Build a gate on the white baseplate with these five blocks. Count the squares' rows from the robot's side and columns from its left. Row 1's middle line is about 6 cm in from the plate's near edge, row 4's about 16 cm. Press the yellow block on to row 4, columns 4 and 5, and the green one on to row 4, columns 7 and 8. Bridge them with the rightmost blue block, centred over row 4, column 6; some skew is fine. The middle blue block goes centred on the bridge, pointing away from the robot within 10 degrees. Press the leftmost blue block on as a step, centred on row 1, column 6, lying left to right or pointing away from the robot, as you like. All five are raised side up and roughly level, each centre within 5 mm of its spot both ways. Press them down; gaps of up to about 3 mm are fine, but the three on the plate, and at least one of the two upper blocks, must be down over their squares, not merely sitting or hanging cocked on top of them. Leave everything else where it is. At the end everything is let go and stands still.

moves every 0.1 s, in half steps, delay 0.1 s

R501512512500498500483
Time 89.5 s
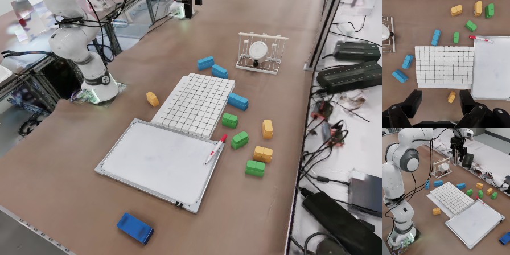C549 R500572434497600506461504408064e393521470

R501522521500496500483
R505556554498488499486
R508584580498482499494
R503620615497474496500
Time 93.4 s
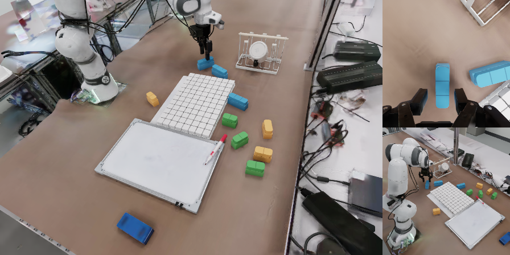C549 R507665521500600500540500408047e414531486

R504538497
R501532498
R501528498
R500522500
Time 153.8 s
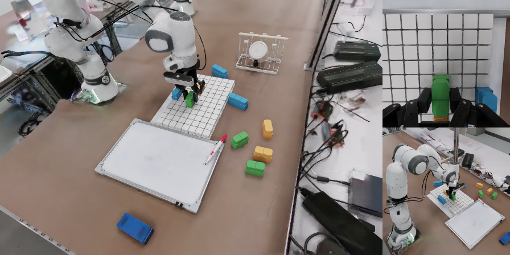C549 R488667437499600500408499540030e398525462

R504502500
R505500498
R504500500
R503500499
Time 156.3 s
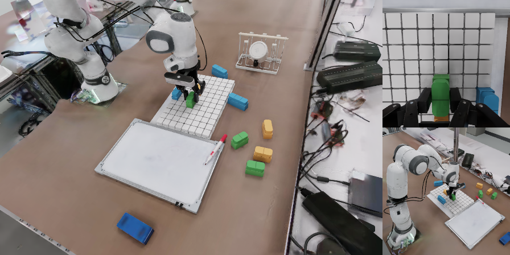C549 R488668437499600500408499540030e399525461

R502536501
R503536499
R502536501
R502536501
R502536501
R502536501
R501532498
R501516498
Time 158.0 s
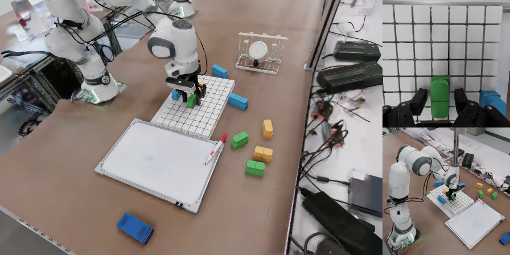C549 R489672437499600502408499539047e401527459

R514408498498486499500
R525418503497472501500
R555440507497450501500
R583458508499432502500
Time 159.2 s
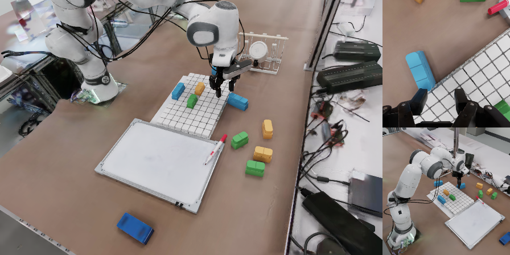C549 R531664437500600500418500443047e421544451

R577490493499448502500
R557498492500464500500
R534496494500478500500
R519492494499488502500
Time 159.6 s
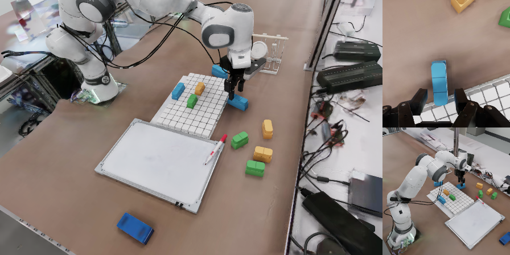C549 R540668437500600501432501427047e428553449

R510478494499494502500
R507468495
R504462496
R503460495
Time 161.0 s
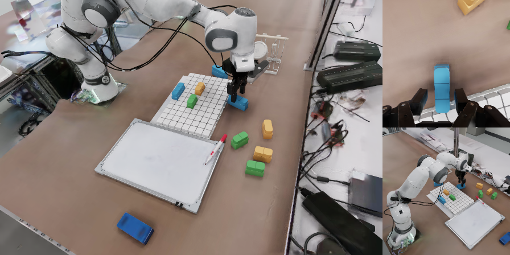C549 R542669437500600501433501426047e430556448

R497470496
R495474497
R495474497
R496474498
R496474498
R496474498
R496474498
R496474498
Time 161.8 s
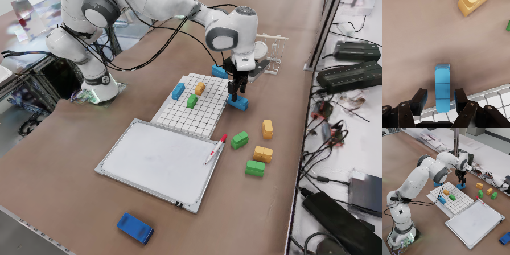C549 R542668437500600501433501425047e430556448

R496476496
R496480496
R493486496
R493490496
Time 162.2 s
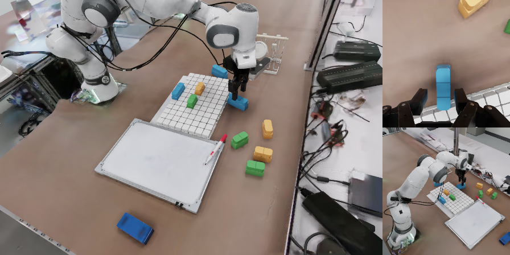C549 R542666437500600500434500425047e430556449

R492494498
R492494498
R493510496
R491522496
R491532496
R490532497
R493534496
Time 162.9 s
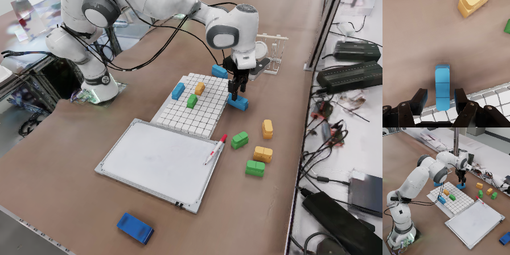C549 R542668437499600500434499425047e430556448

R497532496
R500530496
R502530496
R504530496
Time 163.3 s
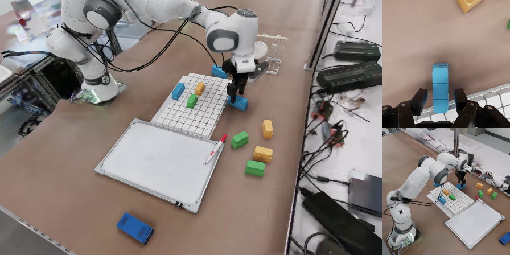C549 R540671437497600501434499425047e431558448

R506532496498500495500
R506528496498500495500
R507522499498500495500
R507514499499500493500
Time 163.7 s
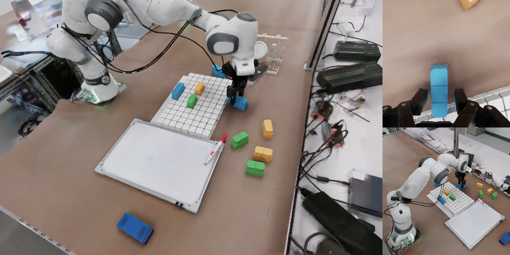C549 R540674436497600501434499425047e431559448

R508510497499500493500
R506510496498500495500
R505510498
R505510498
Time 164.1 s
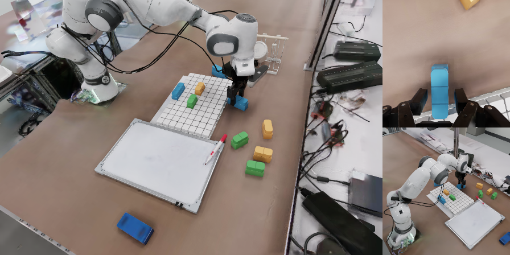C549 R541674437497600501434499425047e431559447

R505510498
R504510497
R504510497
R504510497
R503508499
R503508499
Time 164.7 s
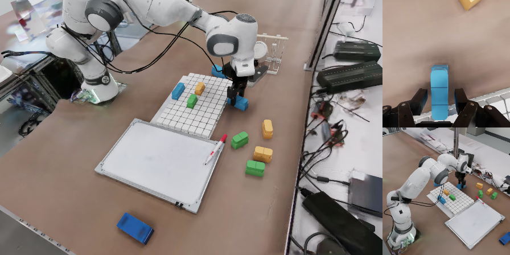C549 R541674436498600501434499425047e431559448

R503508499
R503508499
R503506499
R502506501
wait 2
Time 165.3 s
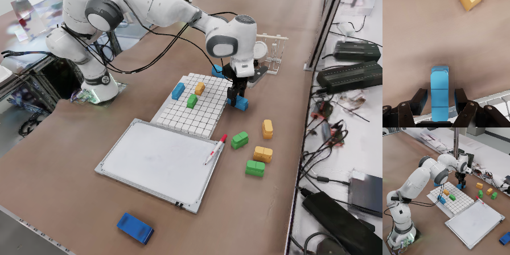C549 R541675436499600500434499425047e431559448

hold
hold
hold
hold
hold
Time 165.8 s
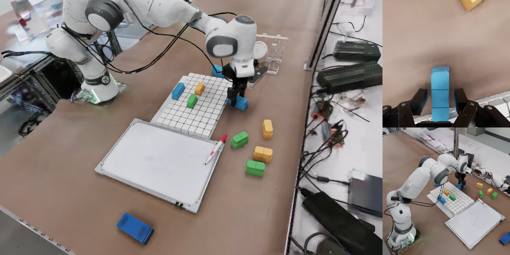C549 R541675436499600500434500424047e431559448

hold
hold
R498496499500500500460
R498496499500500500460
R498494499500500500460
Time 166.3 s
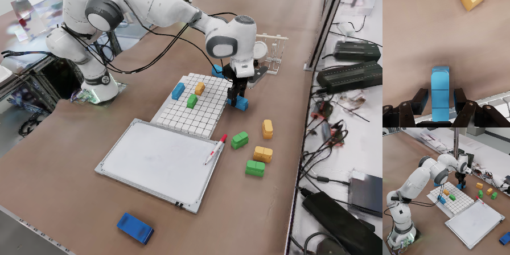C549 R542675436499600500434500424037e431559448

R498494499500500500463
R498478499500500500469
R497462501500500500470
R496422500500502500470
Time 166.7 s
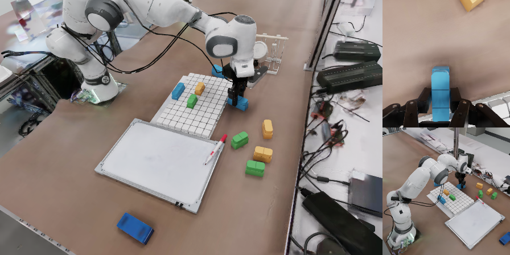C549 R542675436500600500434500424031e431558448

R490386502
R465368512503520504490
R441364520504536504490
R401398529504562504490
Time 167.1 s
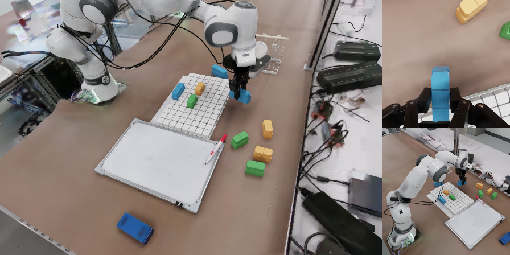C549 R543659436503600499430501429031e426550451

R365434534504580506490
R334470539504594506490
R322488540503600504490
R318494540501602503490
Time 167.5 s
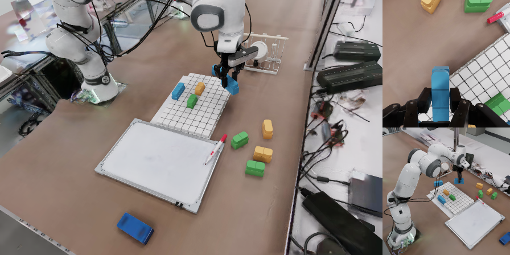C549 R526651440501600500407501464031e415537456

R320494540499604502490
R338490539500598500490
R360488536498592499490
R391496531499576497490
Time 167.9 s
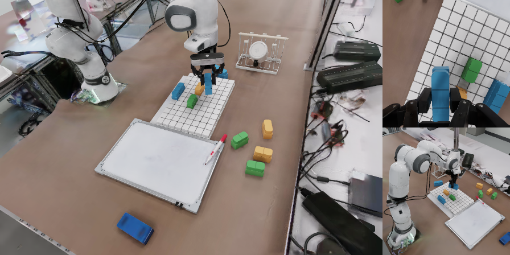C549 R504652445499600500401499513031e402526464

R418504526499562497490
R449522522501540498490
R471536517501524498490
R490534515503514499490
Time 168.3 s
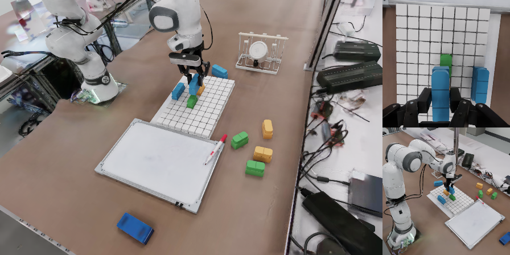C549 R493654446500600499407500537031e394522469

R500528513503508499490
R509518513
R513514513
R513510513
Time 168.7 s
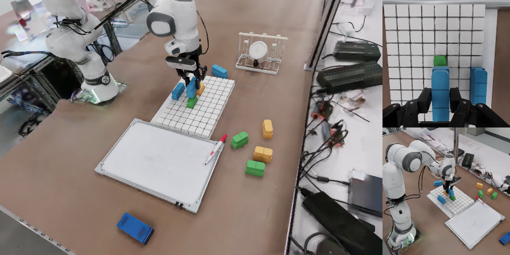C549 R491657446500600499408501539031e394522469

R513508513
R513506513
R513506513
R513506513
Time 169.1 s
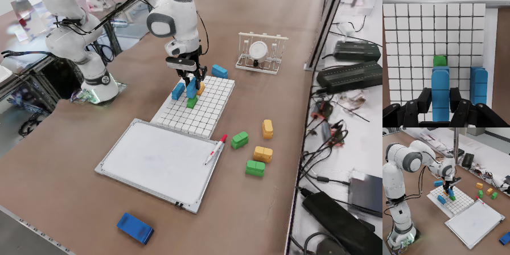C549 R491657447500600499408501540030e394522469

R513506511
R512504508
R512500504
R511498501
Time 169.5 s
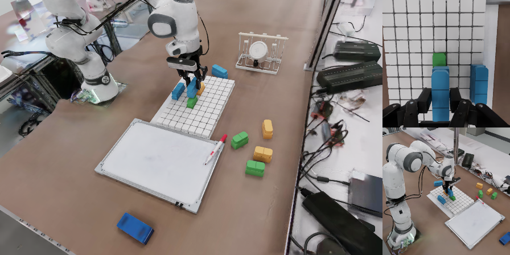C549 R492658448500600500408500540030e395522469

R506496501
R504496500
R502496501
hold
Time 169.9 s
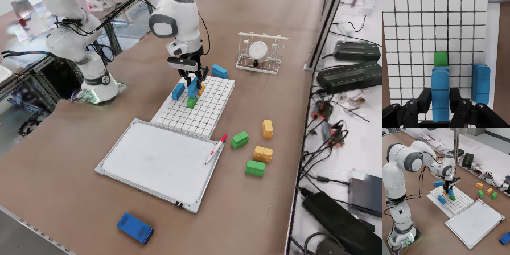C549 R493658448501600500408500540030e396523468

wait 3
R500502500
R500506500
R498508499
R498506499
R501504498
hold
hold
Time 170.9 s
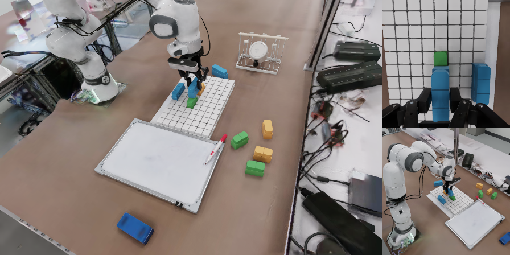C549 R493659448500600500408500540030e396523468

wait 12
R498502499
hold
hold
hold
hold
hold
hold
R500508500
R500516500
R500518500
R498522499
R498522499
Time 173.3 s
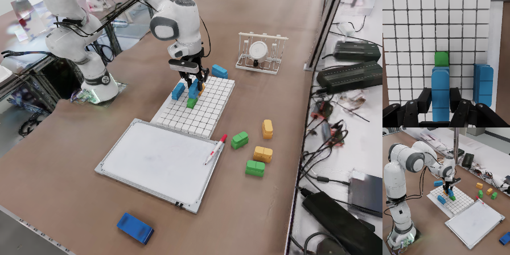C549 R494661448500600500408500540030e398524467

R498518499
R496518498
R496518498
R496516498
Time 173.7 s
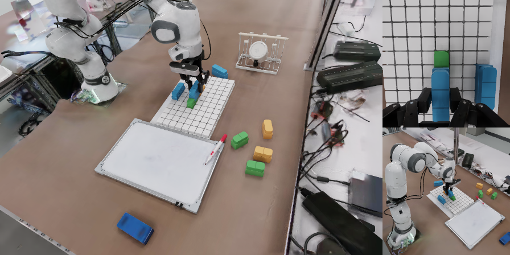C549 R494664448500600500408500540030e399524466

R496508498
R496502498
R496502498
R496502498
R496502498
R496502498
R496502498
R496502498
R496502498
R496502498
R496502498
R496500498502500501517
R496496498502500501517
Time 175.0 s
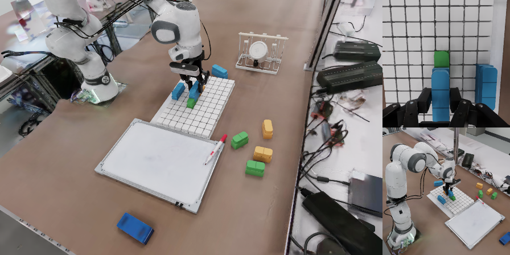C549 R494664448500600500408500540030e399524466

R496480498502500501517
R497462501502500501511
R500436509502498501500
R502410514502496501500
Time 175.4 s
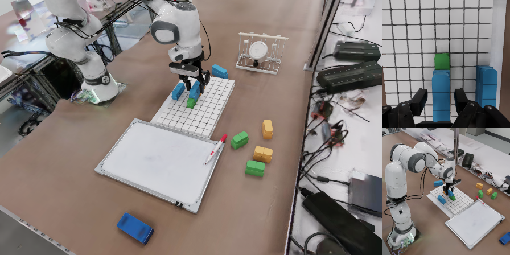C549 R494662447501600500409501541047e398524467

R513418537501478503500
R525436563503462504500
R548460606503438504500
R567478636504422506500
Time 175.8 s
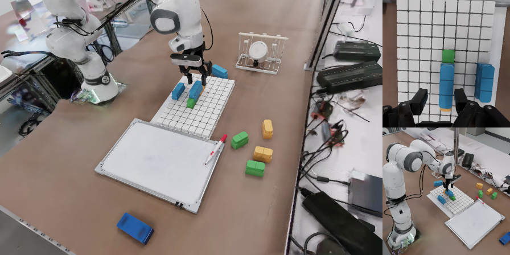C549 R498654452503600498404503528047e397523469

R583486652504410506500
R595492656503404508500
R600502650503402508500
R602508642501402507500
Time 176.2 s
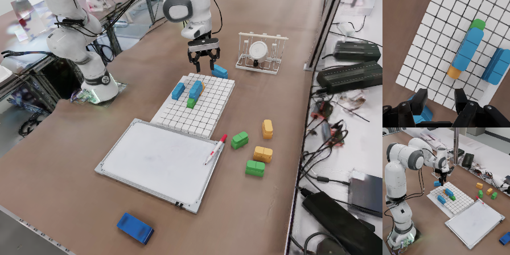C549 R510652475503600499402503483047e403526471

R591530623501412507500
R580550604503422508500
R560560577502440510500
R545562553503454508500
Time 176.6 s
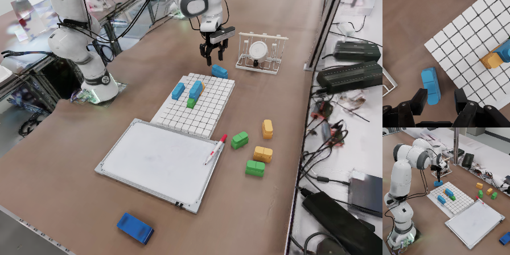C549 R521658492503600499416502446047e415532471

R530546530501472507500
R520528514502482505500
R516508508500490504500
R513494504501492503500
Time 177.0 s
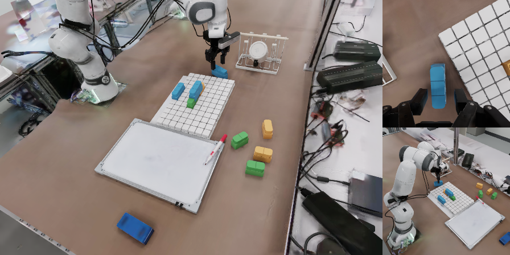C549 R524666495501600500422501438047e422538470

R509488504499494502500
R507488504499494502500
R504488504499494502500
R504488504499494502500
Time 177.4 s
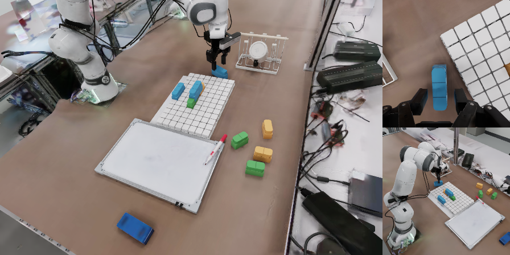C549 R525666495501600500422501438047e422539470

R504488504
R504488504
R504488504
R503490504
R499494502
R496496500
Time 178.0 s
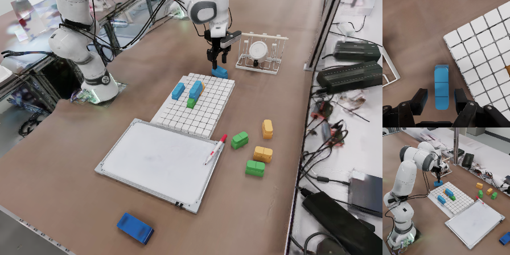C549 R526665496501600500423501436047e422539470

hold
hold
hold
hold
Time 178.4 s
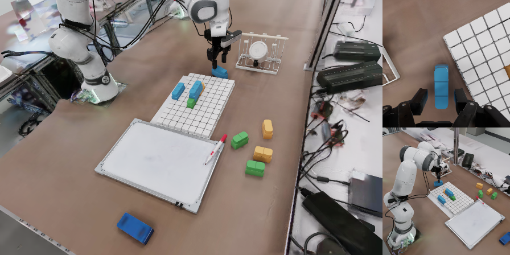C549 R525665496500600499424500435047e423539470

R497518501
R499530502
R499540502
R503534504
R508530502
R513526502
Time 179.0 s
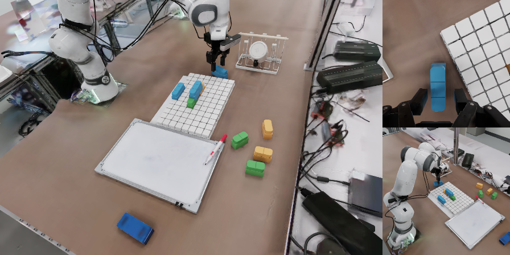C549 R523669496497600500424498435047e424540470

R515524501
R515524501
R515526501501502494500
R515526501501502494500
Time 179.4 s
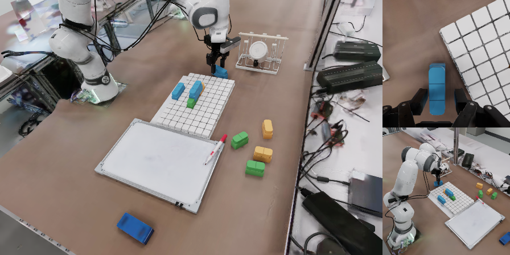C549 R523672496497600500424498435047e425542470

R514522503501502494500
R514516503501502494500
R514510503499502493500
R515506501499502493500
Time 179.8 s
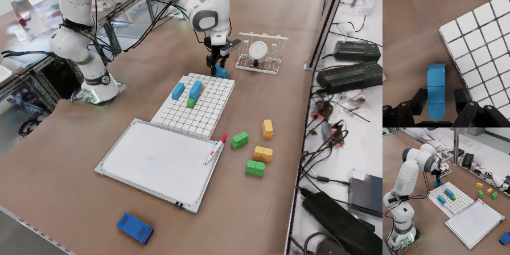C549 R523674496497600500424498435047e426543469

R515504501499502493500
R515504501501502494500
R515504501501502494500
R513506502501502494500
R513506502501502494500
R513506502501502494500
R513506502501502494500
R513506502501502494500
R509506500
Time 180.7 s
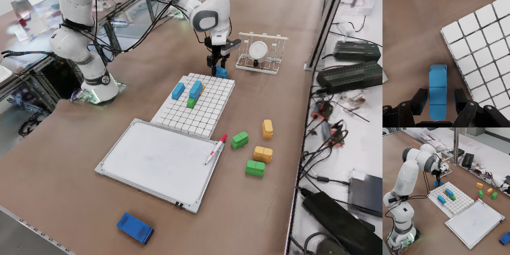C549 R525674496499600500424499435047e427543469

R504504500
hold
hold
hold
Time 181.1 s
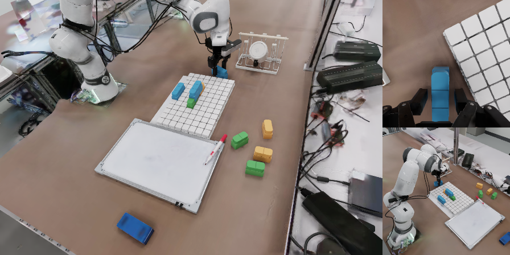C549 R526675496500600501424500435047e427543469

R496498500
R496498500
R496498500
R496498500
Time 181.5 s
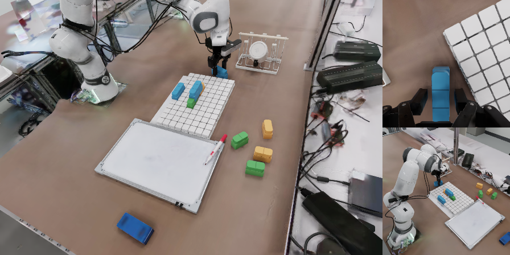C549 R525675496500600501424500436047e427543469

R496498500
R496498498
R496498498
R496498498
R498496499
R499496497498500499460
R499496497498500499460
R499494497498500499460
R499494497500500500463
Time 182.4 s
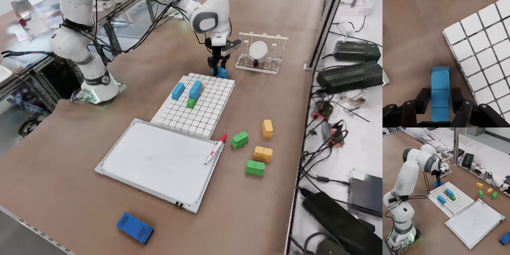C549 R525675496500600500424500436031e427543469

R497478496500500500469
R497462496500500500470
R496424496500500500470
R492388494
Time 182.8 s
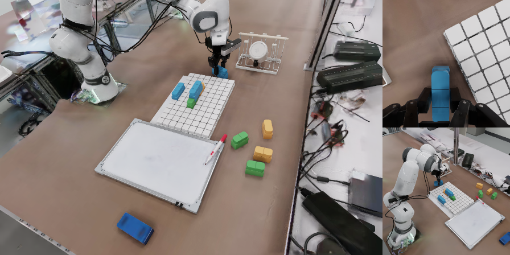C549 R527673496502600500424501436031e425541470

R471360477500494504490
R454342457501488507490
R425354421501478507490
R404374392502470505490
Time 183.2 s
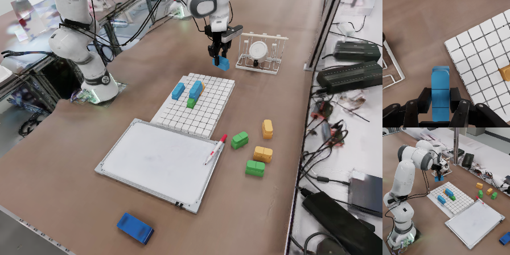C549 R526653492503600499425501433031e416534471

R382418368503460508490
R370452360503454508490
R367478363503452508490
R370490369502454505490
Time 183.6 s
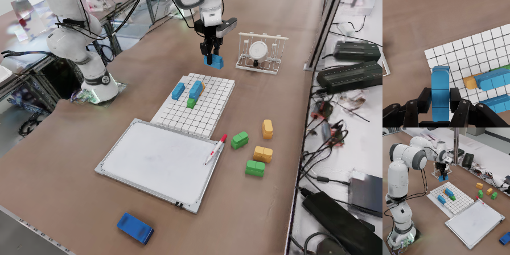C549 R512643470501600499439500421031e402525470

R388492387504460502490
R406492400503464499490
R429500427504470497490
R446508447504476497490
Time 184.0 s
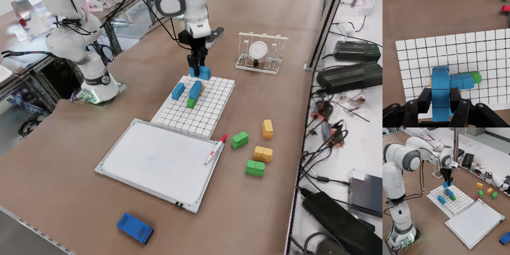C549 R497643452499600499453498412031e393521471

R466524474504482497490
R480534490504488497490
R490532502504492497490
R498526504503492499490
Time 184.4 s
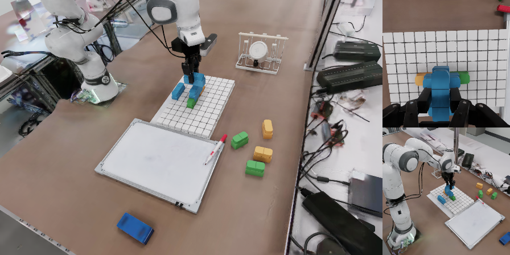C549 R493648448499600499458498409030e391520472

R504516502503494499490
R506512501503494499490
R509508500503494499490
R507506499503494499490
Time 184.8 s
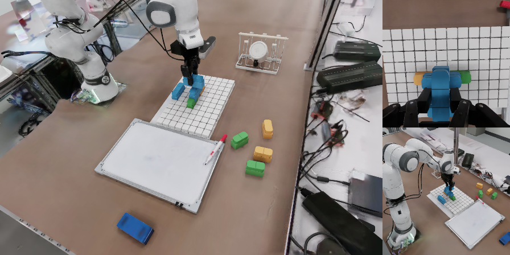C549 R492650448499600499458499409030e391520471

R507504499503494499490
R507504499503494499490
R507504499503494499490
R507504499503494499490
R507504499503494499490
R507502499503494499490
